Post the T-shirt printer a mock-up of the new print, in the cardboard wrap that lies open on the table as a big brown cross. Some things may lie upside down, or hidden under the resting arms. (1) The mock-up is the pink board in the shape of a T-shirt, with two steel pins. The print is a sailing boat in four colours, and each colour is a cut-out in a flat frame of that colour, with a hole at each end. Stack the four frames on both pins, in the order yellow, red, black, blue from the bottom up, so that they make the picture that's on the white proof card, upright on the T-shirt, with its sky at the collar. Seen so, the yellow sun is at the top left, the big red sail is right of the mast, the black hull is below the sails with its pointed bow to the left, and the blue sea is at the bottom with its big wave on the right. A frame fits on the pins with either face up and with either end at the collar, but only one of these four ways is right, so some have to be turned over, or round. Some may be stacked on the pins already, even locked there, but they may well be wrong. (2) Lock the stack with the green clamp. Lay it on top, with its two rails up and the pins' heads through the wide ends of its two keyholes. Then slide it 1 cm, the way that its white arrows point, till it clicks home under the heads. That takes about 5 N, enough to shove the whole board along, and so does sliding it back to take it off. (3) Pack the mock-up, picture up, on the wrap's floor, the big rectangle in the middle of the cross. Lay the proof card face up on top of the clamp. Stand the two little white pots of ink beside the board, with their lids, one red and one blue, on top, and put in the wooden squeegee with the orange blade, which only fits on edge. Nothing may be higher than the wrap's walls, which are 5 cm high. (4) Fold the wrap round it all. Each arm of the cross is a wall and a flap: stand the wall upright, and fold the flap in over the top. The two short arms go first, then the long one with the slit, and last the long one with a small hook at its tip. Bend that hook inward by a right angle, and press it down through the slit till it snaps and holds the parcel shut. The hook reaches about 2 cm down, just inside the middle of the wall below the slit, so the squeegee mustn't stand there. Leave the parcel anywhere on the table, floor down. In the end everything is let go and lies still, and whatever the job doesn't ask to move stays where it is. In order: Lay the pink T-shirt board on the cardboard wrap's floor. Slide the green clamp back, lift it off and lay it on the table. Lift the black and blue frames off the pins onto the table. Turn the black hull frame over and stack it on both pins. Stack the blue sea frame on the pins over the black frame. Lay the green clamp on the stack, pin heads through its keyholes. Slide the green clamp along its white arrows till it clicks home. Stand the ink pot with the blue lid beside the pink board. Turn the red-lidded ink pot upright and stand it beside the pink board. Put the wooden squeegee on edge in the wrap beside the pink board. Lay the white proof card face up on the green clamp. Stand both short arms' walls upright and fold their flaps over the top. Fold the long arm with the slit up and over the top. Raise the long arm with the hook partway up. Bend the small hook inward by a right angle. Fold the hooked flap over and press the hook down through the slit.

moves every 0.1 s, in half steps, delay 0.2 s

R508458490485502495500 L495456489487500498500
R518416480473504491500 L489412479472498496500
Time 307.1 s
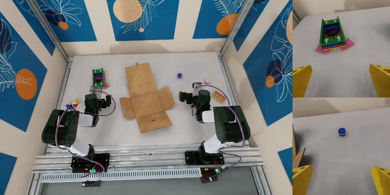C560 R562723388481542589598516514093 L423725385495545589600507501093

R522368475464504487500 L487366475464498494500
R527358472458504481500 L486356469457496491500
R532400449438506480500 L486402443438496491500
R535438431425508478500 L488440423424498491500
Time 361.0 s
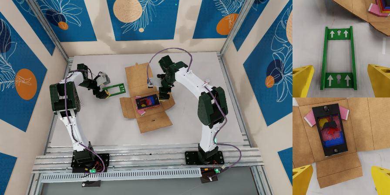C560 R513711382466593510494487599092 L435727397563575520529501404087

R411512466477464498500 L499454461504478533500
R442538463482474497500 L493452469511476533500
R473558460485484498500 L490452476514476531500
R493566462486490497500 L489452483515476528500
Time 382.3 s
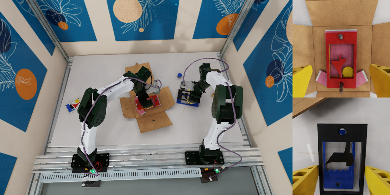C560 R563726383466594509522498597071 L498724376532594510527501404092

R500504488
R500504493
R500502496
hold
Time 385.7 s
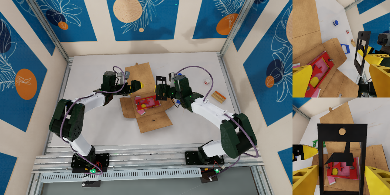C560 R517701381446555564581553523071 L486702383588535534544415473092

R446448519509518567490 L476456515477500448500
R448456518506514567490 L473464514474504450500
R448456515504512568490 L473474514469508453500
R450454514503510569490 L472478512466512457500
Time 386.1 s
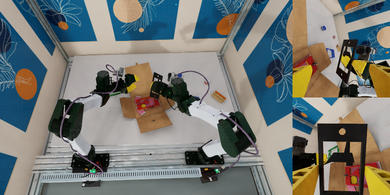C560 R510697382439540569566574515071 L483692385593515534522404483092

R452452511505508565490 L503490512474510469500
R460452508505506558490 L529496513486508481500
R468454506507504550490 L546500517495504489500
R474458504507504542490 L547502518500502493500
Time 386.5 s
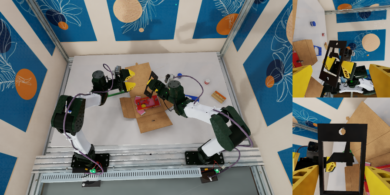C560 R503696383433526570543590507071 L481688387596501529502400499092

R473462502507502545490 L529512520
R471468499505500546490 L509518523501492497500
R471470499504500545490 L499522524499490498500
R479470497506500536490 L499520524502490499500
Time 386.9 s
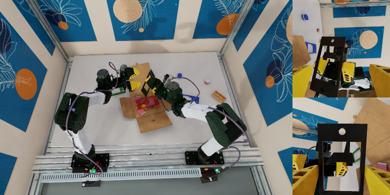C560 R499693384431516570527596504071 L488686386597499523499400499092

R481464495508500535490 L499520524502490499500
R481464495508498535490 L499520524502490499500
R478470495506498536490 L498518520502490499500
R478472495504498537490 L498508513502494499500
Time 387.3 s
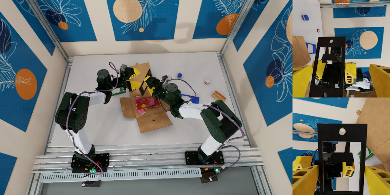C560 R496693384429511570517599502071 L488687387597499524499400499092

R481470493506498532490 L499498506
R489468493509498525490
R494466494513500520490
R495470496512500516490
